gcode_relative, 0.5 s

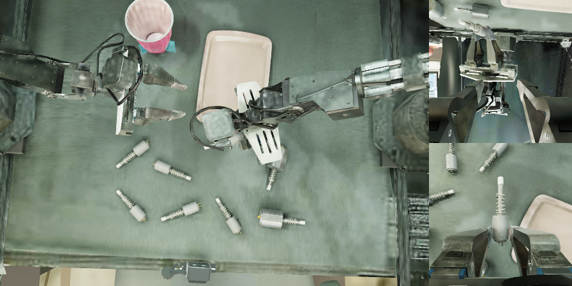R -55 -73 91, -12 35 -93, 95 32 -1, 21. L -7 40 182, -4 -96 -29, 100 -2 -5, 43. Camera -225 -29 930, 19 0 -98, 4 -100 0

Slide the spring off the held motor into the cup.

T1 G91 G1 X50.7 Y1.3 Z42.9 A3.1 B0.8 C-9.5 S8.4
T2 G91 G1 X32.7 Y-9.3 Z1.8 A-6.0 B-1.7 C0.8 S41.7
